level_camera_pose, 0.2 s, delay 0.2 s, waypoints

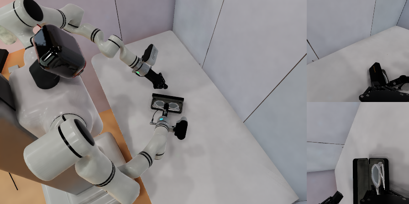R 69 892 508, 15 52 84, -9 86 -51, 14. L 61 812 575, 69 71 -14, -19 -1 -98, 0. Camera 919, 0 86 51, 100 0 0
R517723377515552584491586449014 L515703394569571486481499402000

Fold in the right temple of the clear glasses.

R518723377515551585490586450012 L515703394570570485480499402000
